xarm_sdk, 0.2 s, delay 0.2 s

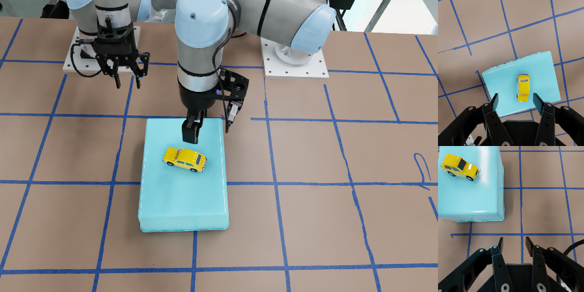R 312 -204 159, 30 0 -95, 0 -100 0, 54. L 506 0 235, 0 0 -100, 96 -27 0, 78. Camera 876 6 801, -49 6 -87, 2 100 6
right.set_servo_cartesian([312.0, -204.3, 158.9, -179.9, -17.7, 0.2])
right.set_gripper_position(527)
left.set_servo_cartesian([506.4, 0.3, 235.1, -180.0, 0.0, 74.1])
left.set_gripper_position(753)

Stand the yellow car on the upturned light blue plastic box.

right.set_servo_cartesian([311.8, -204.3, 158.7, -179.9, -17.7, 0.2])
right.set_gripper_position(522)
left.set_servo_cartesian([485.1, 26.9, 263.3, -180.0, 0.1, 74.2])
left.set_gripper_position(752)
